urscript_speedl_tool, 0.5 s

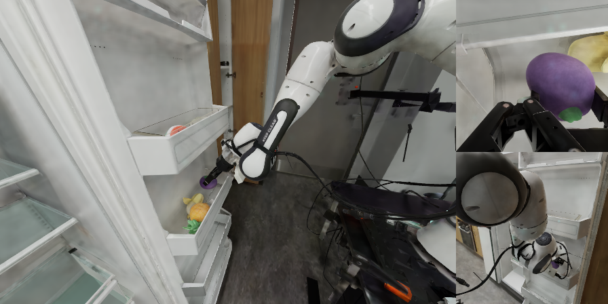R -105 424 545, -61 78 13, -37 -14 -92, 55. Camera 521, -1 45 89, 100 3 0

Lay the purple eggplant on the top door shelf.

speedl(in_tool([0.000, 0.000, -0.002, 0.00, 0.00, 0.00]), a=5)
rq_move(208)
